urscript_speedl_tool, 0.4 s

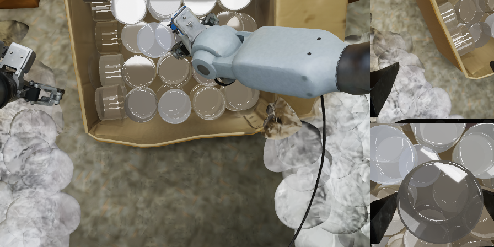R 12 904 565, -16 77 62, 74 -32 59, 91. L -298 774 363, 12 87 47, 94 5 -34, 101. Camera 1195, 0 94 33, 100 0 0

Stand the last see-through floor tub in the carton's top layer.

speedl(in_tool([-0.005, 0.003, 0.041, 0.00, 0.00, 0.00]), a=5) # right
rq_move(64) # right
speedl(in_tool([0.000, 0.000, 0.000, 0.00, 0.00, 0.00]), a=5) # left
rq_move(0) # left
